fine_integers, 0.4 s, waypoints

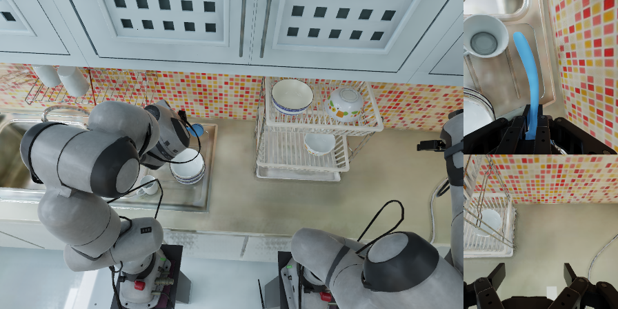R 348 -655 394, 48 -1 -88, -1 -100 0, 88. L 540 216 171, 52 -13 -85, 83 -17 53, 15. Camera -156 -5 1109, 52 1 -85, 5 -100 2
34829,-65510,39358,30410,-212,7814,8791,54033,21628,17097,20626,16739,4612,1503

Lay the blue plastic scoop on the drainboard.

34830,-65510,39358,30409,-211,7815,8799,60250,22490,7110,21039,19633,5227,18
